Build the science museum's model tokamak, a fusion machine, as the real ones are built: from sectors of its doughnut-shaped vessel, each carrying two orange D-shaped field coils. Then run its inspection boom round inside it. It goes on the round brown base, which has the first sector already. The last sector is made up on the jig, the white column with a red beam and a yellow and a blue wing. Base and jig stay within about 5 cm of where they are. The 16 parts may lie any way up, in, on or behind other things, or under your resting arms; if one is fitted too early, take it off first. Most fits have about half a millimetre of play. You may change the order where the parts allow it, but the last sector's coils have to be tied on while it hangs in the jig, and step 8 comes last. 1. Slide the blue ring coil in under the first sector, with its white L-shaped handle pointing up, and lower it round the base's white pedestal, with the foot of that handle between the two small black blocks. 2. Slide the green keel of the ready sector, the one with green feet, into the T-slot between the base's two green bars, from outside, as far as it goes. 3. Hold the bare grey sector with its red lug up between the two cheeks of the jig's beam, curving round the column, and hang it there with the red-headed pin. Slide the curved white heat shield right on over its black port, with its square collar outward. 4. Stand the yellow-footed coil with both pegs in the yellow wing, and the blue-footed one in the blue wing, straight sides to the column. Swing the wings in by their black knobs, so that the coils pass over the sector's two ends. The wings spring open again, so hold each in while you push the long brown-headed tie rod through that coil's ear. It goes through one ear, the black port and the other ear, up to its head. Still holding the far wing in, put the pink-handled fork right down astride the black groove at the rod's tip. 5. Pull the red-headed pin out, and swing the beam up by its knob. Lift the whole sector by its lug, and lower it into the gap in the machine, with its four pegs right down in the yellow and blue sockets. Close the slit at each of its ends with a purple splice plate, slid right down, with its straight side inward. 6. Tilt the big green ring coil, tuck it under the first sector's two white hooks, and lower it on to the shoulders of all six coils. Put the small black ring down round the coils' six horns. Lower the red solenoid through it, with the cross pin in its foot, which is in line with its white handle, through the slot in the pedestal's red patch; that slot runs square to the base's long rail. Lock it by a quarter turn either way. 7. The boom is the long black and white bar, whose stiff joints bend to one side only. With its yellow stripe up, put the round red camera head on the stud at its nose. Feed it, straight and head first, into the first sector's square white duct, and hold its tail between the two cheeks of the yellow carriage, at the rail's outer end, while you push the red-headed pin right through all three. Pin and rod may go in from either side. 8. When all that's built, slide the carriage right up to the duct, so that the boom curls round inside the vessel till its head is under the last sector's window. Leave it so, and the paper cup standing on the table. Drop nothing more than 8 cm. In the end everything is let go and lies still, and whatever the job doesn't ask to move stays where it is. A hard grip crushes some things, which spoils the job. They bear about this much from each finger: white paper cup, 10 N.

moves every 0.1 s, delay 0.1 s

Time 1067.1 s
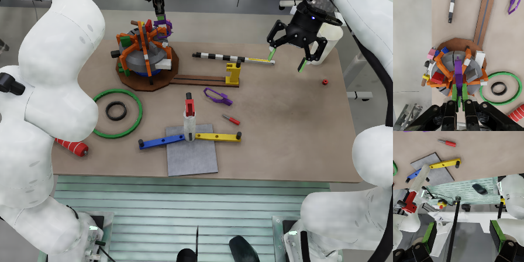C564 R564677384470584454594518471082e600622299 L473691447499600506517506402010e425641334

L491509513495496499490
L497503504
hold
hold
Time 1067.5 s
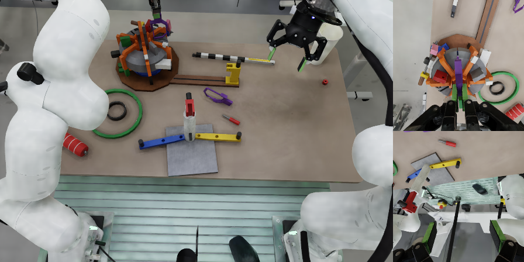C564 R564677384470584454594518471082e600622299 L470695451500600499522500402010e427649343

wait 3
L501503501
L501505501500499500490
L501506501
L501505501
L501505500
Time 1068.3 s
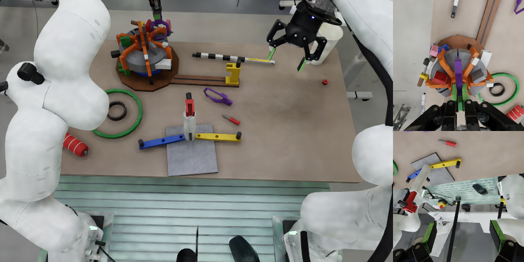C564 R564677384470584454594518471082e600622299 L470696451500600499523499403010e427649343

L500505500
L500505500
L500504500
L500503500
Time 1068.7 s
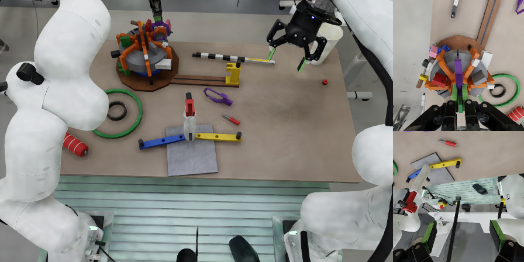C564 R564677384470584454594518471082e600622299 L470698451500600499523499403010e427648342

hold
hold
hold
L500507500
L500513500
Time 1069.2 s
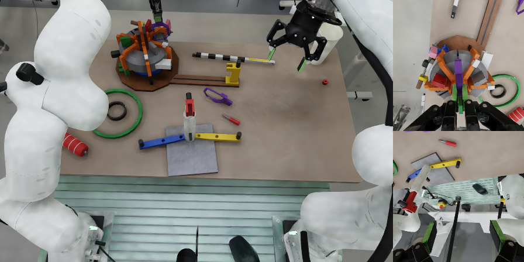C564 R564677384470584454594518471082e600622299 L471699451500600499523499403010e427648342

L500515500
L499508499
L499504499
L499505499
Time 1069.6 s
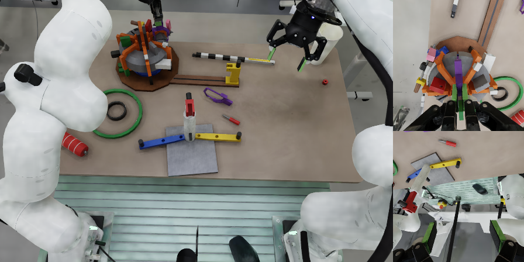C564 R564677384470584454594518471082e600622299 L471704451500600499523499403010e427647341

L500508500
L500508500
L500507500
L500507500
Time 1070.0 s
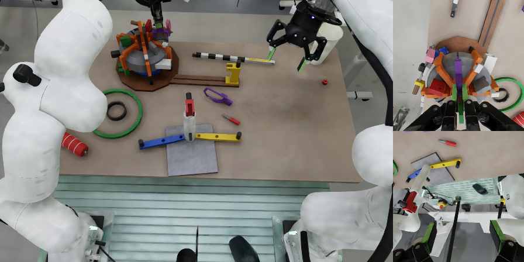C564 R564677384470584454594518471082e600622299 L470706451500600499523499403010e427647341

L500504500
hold
hold
hold
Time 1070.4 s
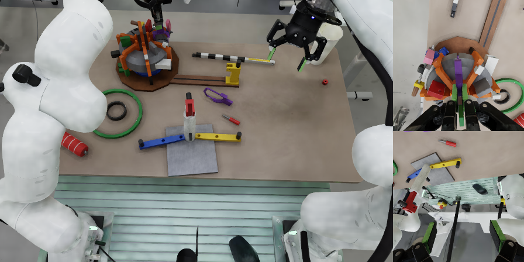C564 R564677384470584454594518471082e600622299 L471708451500600499523499403010e427647341

L499503499
L499506500
L500507500
L501506500
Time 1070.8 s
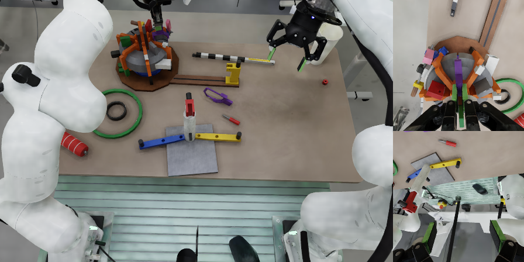C564 R564677384470584454594518471082e600622299 L470709451500600499523499403010e427646340

L501506500
L500506500
L500506500
L500506500
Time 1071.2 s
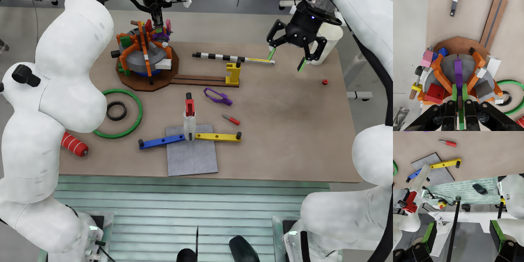C564 R564677384470584454594518471082e600622299 L470712451500600499523499403010e427646340

L500505500
L500506500
L501506500
L501506500
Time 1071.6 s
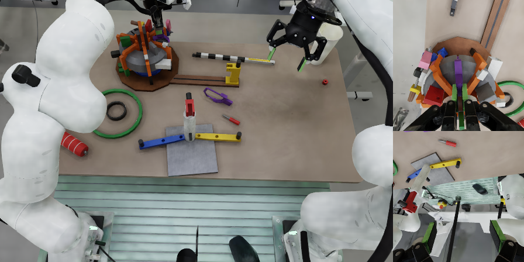C564 R564677384470584454594518471082e600622299 L470714451500600499523499403010e427646340

L500506500
L500507500
L500506500
L501503500
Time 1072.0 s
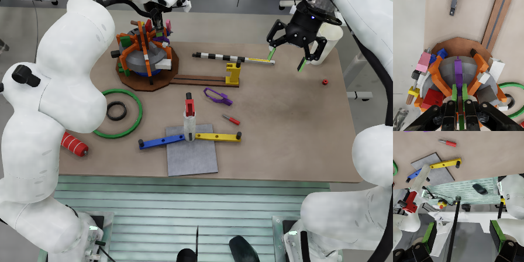C564 R564677384470584454594518471082e600622299 L470716451500600499523499403010e427646340

L501502499
L501502500
L501502500
L501502500
L501502500
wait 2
L500501500501500500526
L500500500500500500526
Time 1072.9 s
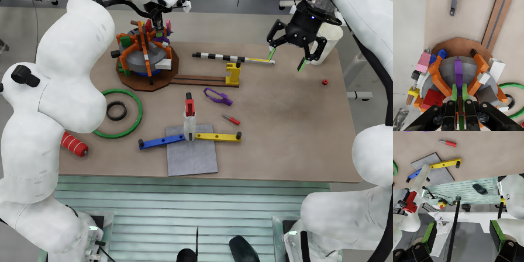C564 R564677384470584454594518471082e600622299 L470717451500600500523500403010e427646340

L500500500500500500525
L499497501500500500516
L499497501500500500507
L499498500
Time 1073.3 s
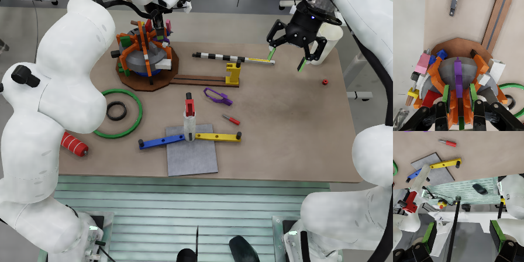C564 R564677384470584454594518471082e600622299 L471717451500600500523500403036e427646340

L499498501
hold
hold
hold
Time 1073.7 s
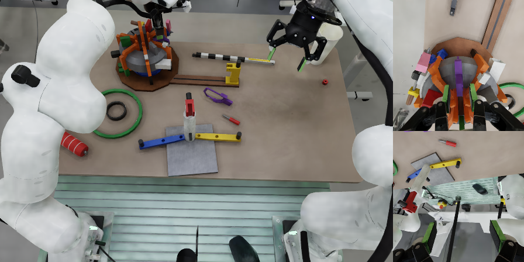C564 R564677384470584454594518471082e600623300 L470717451500600500523500403036e427646340

hold
R483519509507484501491 L500491500
R466537518515468503491 L500483500
R454549524519462502472 L500469500
R460545523519464503479 L499463499
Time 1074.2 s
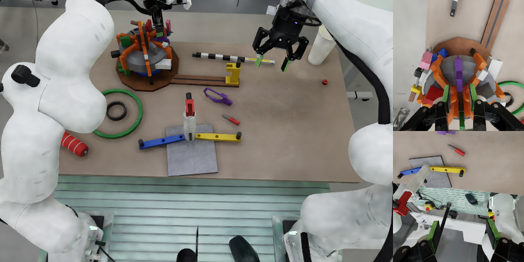C564 R554686388481589459597523504072e599623303 L470712451500600500522500403036e427646340

R465543524519464503463 L499476500
R460548524519464503472 L500493500
R459553523519465503476 L501506502
R463554523518466504484 L501502501
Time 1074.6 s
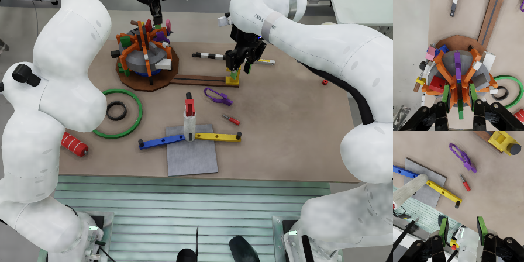C564 R537705398493597478579519559042e595625307 L470704451500600499522499403036e427647341

R467557520517469503493
R469560519515472503500
R478554515512478502500
R484546512509484501500
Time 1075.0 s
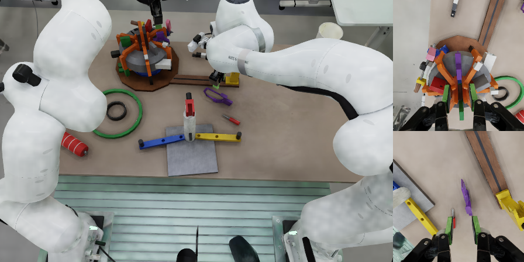C564 R523728405493600497545505589030e592627313 L470704451500600500523500403036e427647341

R491530507505490500500
R494520504503494501500
R500507502
R501502501
